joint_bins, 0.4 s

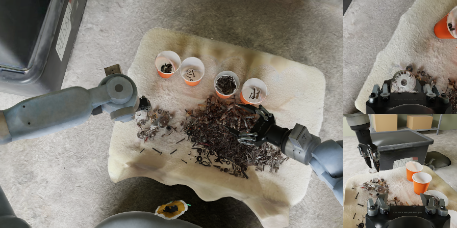R joints 8 28 -75 94 58 8 -24, 475 -95 169, 31 81 -50, 94 -34 3, 70. L joints 3 -42 52 -100 -148 3 -69, 443 174 73, 15 -6 -99, 51 -85 13, 51. Camera 132 -10 1302, 26 7 -96, 25 -97 0

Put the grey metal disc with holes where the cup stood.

119 152 138 107 110 147 108 173 125 128 123 122 134 160 131 98
